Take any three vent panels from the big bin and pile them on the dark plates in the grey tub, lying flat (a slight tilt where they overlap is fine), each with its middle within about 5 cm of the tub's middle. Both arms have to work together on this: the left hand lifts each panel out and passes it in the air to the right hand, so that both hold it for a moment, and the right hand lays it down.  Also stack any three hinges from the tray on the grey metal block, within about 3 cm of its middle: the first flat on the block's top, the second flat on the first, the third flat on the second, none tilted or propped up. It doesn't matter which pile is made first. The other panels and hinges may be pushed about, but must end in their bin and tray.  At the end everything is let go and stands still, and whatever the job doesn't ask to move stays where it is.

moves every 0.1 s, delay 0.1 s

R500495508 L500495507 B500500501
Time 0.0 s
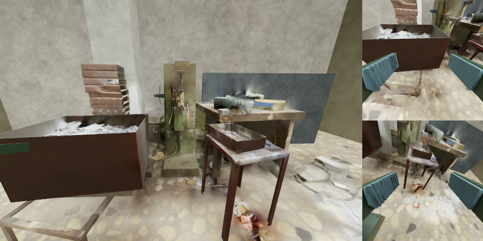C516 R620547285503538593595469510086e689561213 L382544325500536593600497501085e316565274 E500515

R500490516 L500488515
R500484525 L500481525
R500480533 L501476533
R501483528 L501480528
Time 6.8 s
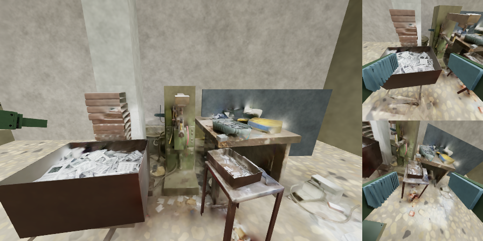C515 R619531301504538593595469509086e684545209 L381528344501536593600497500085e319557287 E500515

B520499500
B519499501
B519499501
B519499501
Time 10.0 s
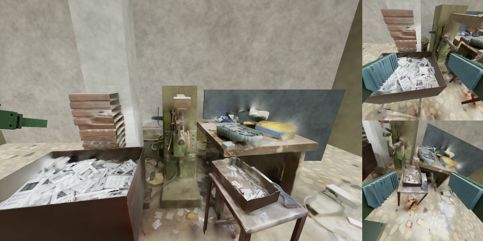C516 R619533299503538593594469510086e685546208 L381530340500536593600497501085e319558282 E500515

B520498501
B520498500
B519499500
B519499501
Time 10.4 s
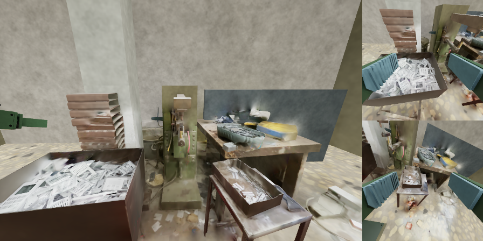C515 R622534299503538593594469510086e687547207 L384530340500536593600497501085e322559283 E500515

B519499501
B520499500
B520499500
B520499501
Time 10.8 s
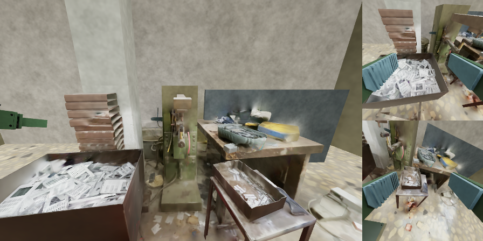C515 R619531302503538593594469510086e685545211 L381528343500536593600497501085e319557285 E500515

B520499501
B520499500
B519499500
B519499501
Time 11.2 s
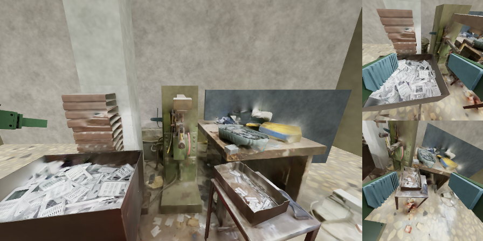C516 R616530301505538593595469508086e680544208 L379527346502536593600497499085e316556290 E500515

B519499500
B519499500
B520499501
B520499501
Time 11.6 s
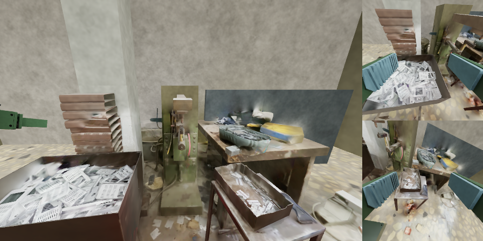C515 R618532302503538593595469509086e683545210 L380529344501536593600497501085e319557287 E500515

B520499501
B520499500
B520499500
B520499501
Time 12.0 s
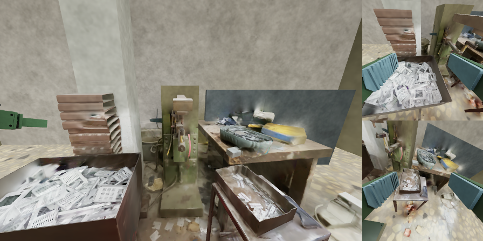C515 R618533302503538593594469510086e683546211 L380530344500536593600497501085e318558286 E500515

B519499501
B519499500
B519499500
B519499501
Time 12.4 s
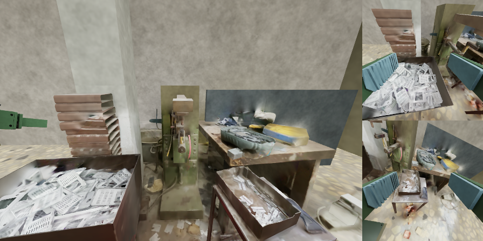C514 R619529303503538593594469510086e684542211 L381526344500536593600497501085e319554286 E500515

B520499500
B520499500
B520499501
B520499501
